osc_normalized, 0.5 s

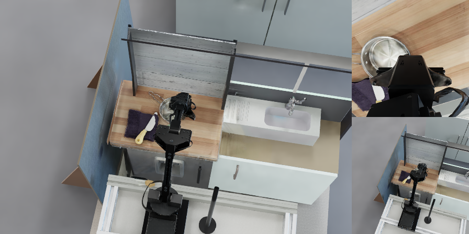R 336 -6 30, 3 -1 -100, -41 -91 -1, 6. Camera -431 -105 1793, 39 6 -92, 16 -99 0

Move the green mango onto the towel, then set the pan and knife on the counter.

[-0.053, -0.226, 0.111, 0.008, 0.050, -0.108, 1.00]
